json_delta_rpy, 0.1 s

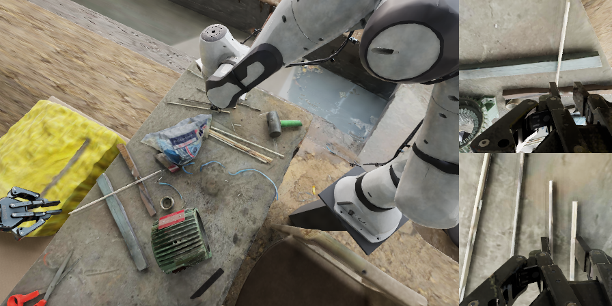R 566 -235 12, -1 1 -100, -69 72 1, 32. L 477 365 148, -6 -50 -87, 99 -12 0, 22. Camera 153 -4 756, 28 -19 -94, -56 -83 0

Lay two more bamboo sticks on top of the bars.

{"right": {"grip": 0.00}, "left": {"position": {"x": -1.7, "y": 4.9, "z": 13.4}, "grip": 0.25}}
